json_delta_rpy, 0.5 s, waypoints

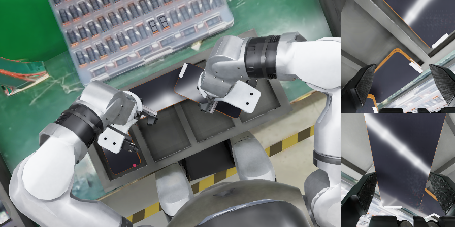R 232 -57 76, -1 0 -100, -74 68 1, 74. L 241 125 77, 0 -2 -100, 70 71 -1, 81. Camera 174 20 741, 6 4 -100, -32 -95 -6

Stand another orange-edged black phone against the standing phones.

{"right": {"position": {"x": 5.1, "y": 67.4, "z": 3.9}, "rotation": {"roll": 0.0, "pitch": -0.5, "yaw": 29.8}, "grip": 0.40}, "left": {"position": {"x": -25.7, "y": 50.8, "z": -6.6}, "rotation": {"roll": 0.5, "pitch": 1.0, "yaw": 30.7}, "grip": 1.00}}
